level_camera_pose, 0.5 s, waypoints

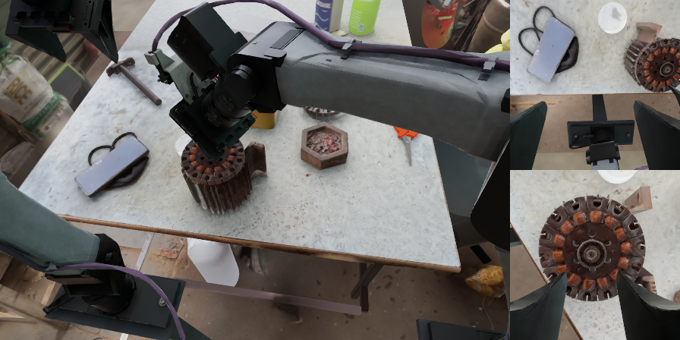R -101 407 355, -50 78 38, 60 -1 80, 49. L -274 246 414, 10 89 45, 98 -2 -17, 87. Camera 564, -6 81 59, 100 8 0
R475602339450578538560499580049 L432562353510589545598498483087

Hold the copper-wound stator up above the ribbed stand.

R470608342451579538561499580048
